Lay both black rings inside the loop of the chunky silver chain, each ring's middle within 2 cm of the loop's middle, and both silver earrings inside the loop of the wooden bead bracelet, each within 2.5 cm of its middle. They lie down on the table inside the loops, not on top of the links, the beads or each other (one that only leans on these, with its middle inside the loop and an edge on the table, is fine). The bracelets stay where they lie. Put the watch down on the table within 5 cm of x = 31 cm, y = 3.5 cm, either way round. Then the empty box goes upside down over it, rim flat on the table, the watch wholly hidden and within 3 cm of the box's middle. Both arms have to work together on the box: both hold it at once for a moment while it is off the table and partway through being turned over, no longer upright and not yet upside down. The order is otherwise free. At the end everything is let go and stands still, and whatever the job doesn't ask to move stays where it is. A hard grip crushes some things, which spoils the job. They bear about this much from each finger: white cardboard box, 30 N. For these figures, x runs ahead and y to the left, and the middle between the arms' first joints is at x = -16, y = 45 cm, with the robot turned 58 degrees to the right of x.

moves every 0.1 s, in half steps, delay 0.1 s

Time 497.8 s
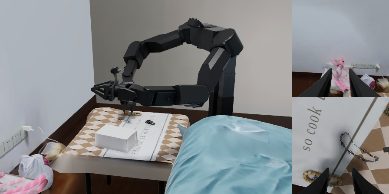C520 R472700722499600501402499481039e482612788 L442618601402495517517500599030e561630617

R473508441498524499500e507530452
R472512443501530498500
R473508445501526498500
R474506443498524499500
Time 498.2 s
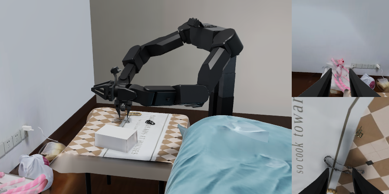C520 R466700709499600501400499499039e483616776 L442618601402495517517500599030e561630617

R474508454501524498500
R478510462501522498500
R483508470500518500500
R489516483501512498500
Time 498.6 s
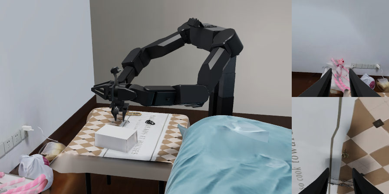C520 R461701699499600501401498513039e484618765 L442618601402495517517500599030e561630617

R495522492499508497500
R498524493499508497500
R501520496501506496500
R501516498
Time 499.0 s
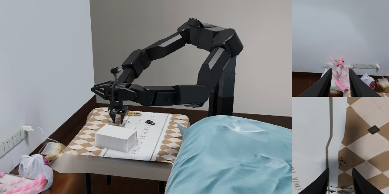C520 R460704697499600501402498518039e486619761 L442618601402495517517500599030e561630617

R502516501
R503520503
R505520504
R506516502
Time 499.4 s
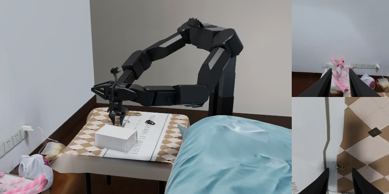C520 R459706696499600501402499519039e486620759 L442618601402495517517500599030e561630617

R504512501
R503510503500500500495
R505508504500500500495
R507508505501500498492
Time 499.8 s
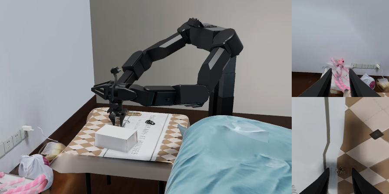C520 R459707696499600500402499519037e487620758 L442618601402495517517500599030e561630617

R506508507501500498492
R504508506501500498492
R504504506501500498493
R500502504500500500495
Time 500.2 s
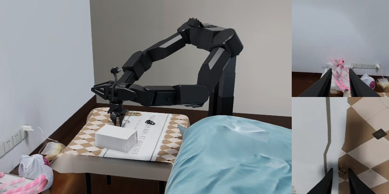C520 R460708696500600501402500519025e487621758 L442618601402495517517500599030e561630617

hold
hold
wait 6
R500502500
hold
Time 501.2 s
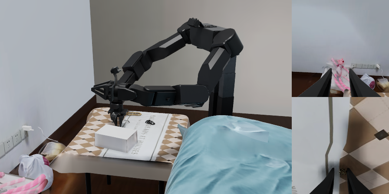C520 R460708696500600500402500519022e487621758 L442618601402495517517500599030e561630617

R500502500502500501495
R499502502502500501495
R499502502500500500495
R499502502500500500495
R500502500500500500495
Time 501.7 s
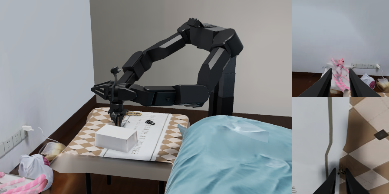C520 R460708696500600500402500519015e487621758 L442618601402495517517500599030e561630617

R500502500500500500495
R499502502500500500495
R499502502500500500495
R500502500500500500495
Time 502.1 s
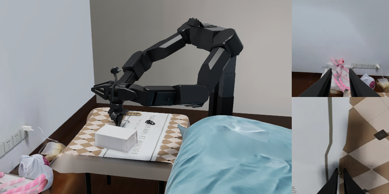C520 R460708696500600500402500519009e487621758 L442618601402495517517500599030e561630617

R502502501500500500495
R499502502500500500509
hold
hold
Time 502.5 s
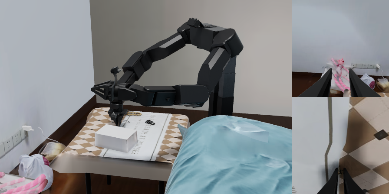C520 R460708696500600500402500519009e487621758 L442618601402495517517500599030e561630617

hold
hold
R501486503
R501470503
R508458520498490499500
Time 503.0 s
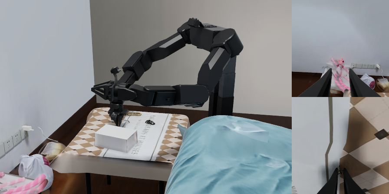C520 R461707696500600501402500518010e487621760 L442618601402495517517500599030e561630617

R509450540498480499500
R508456558497474501500
R512468560497470503500
R517480551497474503500
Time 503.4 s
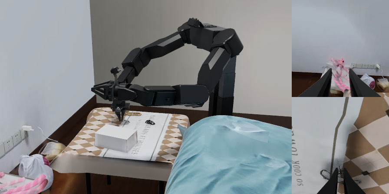C520 R464702706501600502400501505010e484618771 L442618601402495517517500599030e561630617

R517480551497476501500
R517476558497470501500
R510478555499476504500
R508478554499478504500e500484562
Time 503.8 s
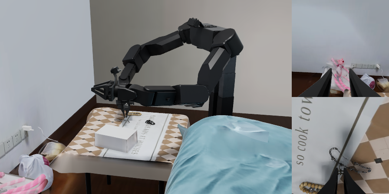C520 R469702718502600502401502485010e483615783 L442618601402495517517500599030e561630617

R516478555497470503500e502486563
R514478548496478500500
R515482552497480501500
R515484546497476501500
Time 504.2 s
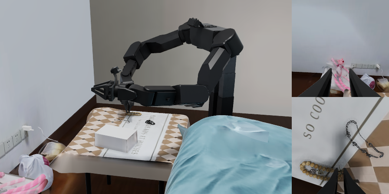C520 R472700730500600502405501468010e483613795 L442618601402495517517500599030e561630617

R515484546497480501500
R503486531499486504500
R503492520497490501500
R500498513497492503500
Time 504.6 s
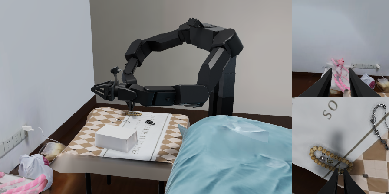C520 R476700738501600501411502455010e485611802 L442618601402495517517500599030e561630617

R496502516499494504500
R498500512
R500504504
R499506502
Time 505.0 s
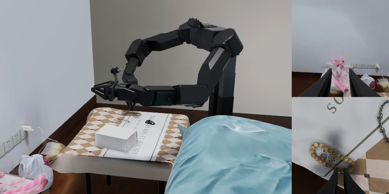C520 R476701740500600501412500452010e485611803 L442618601402495517517500599030e561630617

R497510501
R496510500
R494506500
R492504499
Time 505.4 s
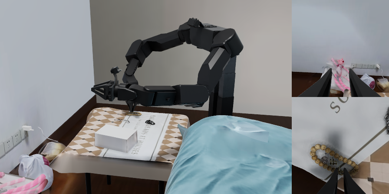C520 R477704741500600501413500451010e485612803 L442618601402495517517500599030e561630617

R492500499
R492498497
R495498496
R492498497
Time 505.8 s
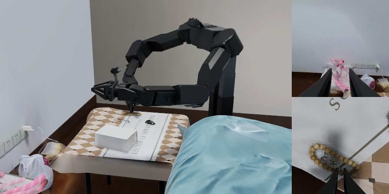C520 R477704741500600501412501452010e485613803 L442618601402495517517500599030e561630617

R493496495
R493496495
R496496494
R496496494
R495496496
R497496497
R496498499
R499498497
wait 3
R499498497500498500514
R498498499500498500511
